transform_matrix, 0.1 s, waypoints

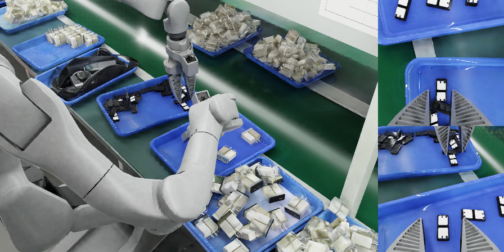R 536 -46 33, 24 60 -76, 93 -36 1, 61. L 632 121 49, 8 -2 -100, -97 22 -8, 32. Camera -121 -813 910, 49 59 -64, 77 -64 -1
right matrix: 0.269 0.934 0.235 0.536 0.715 -0.358 0.601 -0.046 0.646 0.006 -0.764 0.033; gripper: 0.061
left matrix: -0.218 -0.973 0.080 0.632 -0.976 0.217 -0.018 0.121 0.000 -0.082 -0.997 0.049; gripper: 0.032

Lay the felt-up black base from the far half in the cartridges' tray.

right matrix: 0.279 0.931 0.235 0.536 0.707 -0.365 0.606 -0.050 0.650 -0.003 -0.760 0.048
left matrix: -0.219 -0.973 0.079 0.632 -0.976 0.218 -0.016 0.121 -0.002 -0.081 -0.997 0.046; gripper: 0.026
